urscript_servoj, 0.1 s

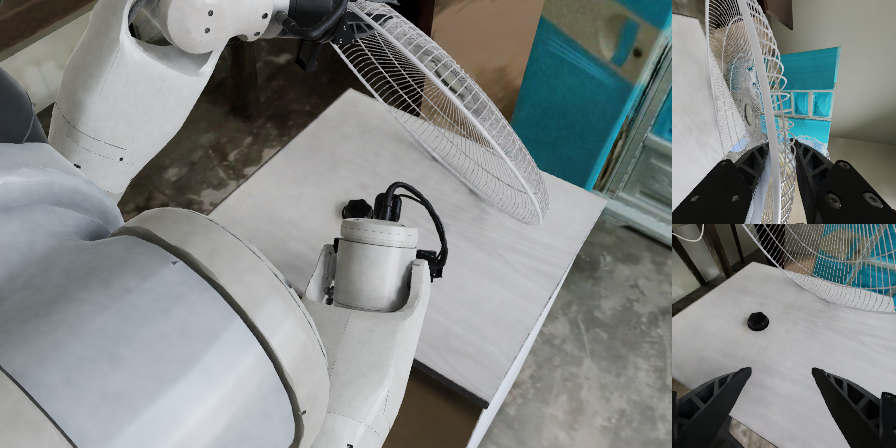R joints -96 -79 70 -105 0 52 10, 417 -56 73, 59 31 -75, 48 -88 1, 76. L joints 79 -98 -75 -123 -87 5 65, 512 32 373, 89 -29 -34, 32 -10 94, 17. Camera -32 -323 758, 51 40 -76, 62 -78 1
servoj([-1.6672, -1.3771, 1.2152, -1.8355, -0.0076, 0.9139, 0.1674]) # right
rq_move(21) # right
servoj([1.3863, -1.7074, -1.3067, -2.1542, -1.5250, 0.0854, 1.1355]) # left
rq_move(202) # left

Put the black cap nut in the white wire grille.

servoj([-1.5848, -1.4461, 1.1712, -1.7343, -0.0244, 0.9250, 0.1443]) # right
rq_move(19) # right
rq_move(255) # left
